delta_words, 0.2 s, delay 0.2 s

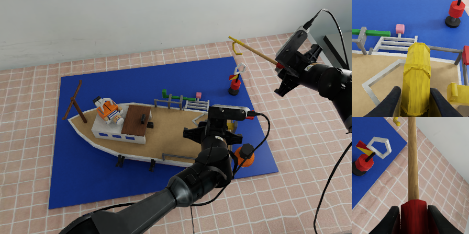R 293 520 492, -10 63 77, 59 -59 55, 21. L 97 608 358, 8 63 77, 99 2 -12, 20. Camera 779, 0 84 54, 100 0 0

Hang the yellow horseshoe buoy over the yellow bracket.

R left 1 down 17 away 2 tipaway 0 close 21 L right 18 down 3 near 3 tipaway 0 close 20
